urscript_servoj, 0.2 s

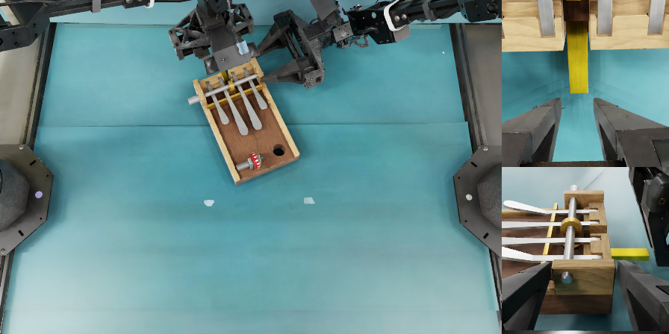R joints -52 44 10 -83 -76 37, 256 -16 51, -39 91 -13, 92 39 -2, 45. L joints 36 35 -10 0 66 103, 297 75 24, -2 1 -100, -41 91 1, 23. Camera -134 -1 685, 28 1 -96, 1 -100 0
servoj([-0.9124, 0.7678, 0.1792, -1.4401, -1.3197, 0.6493]) # right
rq_move(80) # right
servoj([0.6335, 0.6095, -0.1728, -0.0077, 1.1474, 1.7953]) # left
rq_move(167) # left

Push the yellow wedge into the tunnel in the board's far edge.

rq_move(253) # right
servoj([0.6387, 0.6183, -0.1802, -0.0042, 1.1533, 1.8015]) # left
